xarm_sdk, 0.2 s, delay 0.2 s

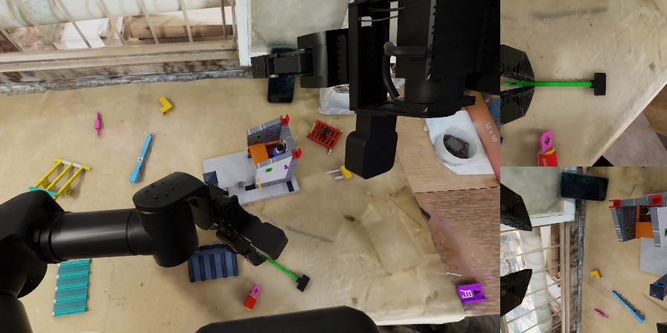R 481 -44 385, 62 38 -69, -32 92 22, 50. L 237 -22 15, -30 -38 -88, -79 62 0, 7. Camera 164 16 718, 40 -3 -91, -7 -100 0
right.set_servo_cartesian([480.8, -43.7, 384.6, 162.2, 43.9, -173.1])
right.set_gripper_position(448)
left.set_servo_cartesian([236.6, -22.0, 14.6, 179.9, -28.5, -128.0])
left.set_gripper_position(64)

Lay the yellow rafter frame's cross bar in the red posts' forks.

right.set_servo_cartesian([481.0, -43.8, 384.9, 162.3, 43.9, -173.1])
right.set_gripper_position(450)
left.set_servo_cartesian([236.7, -22.8, 26.9, 179.9, -28.6, -128.0])
left.set_gripper_position(0)
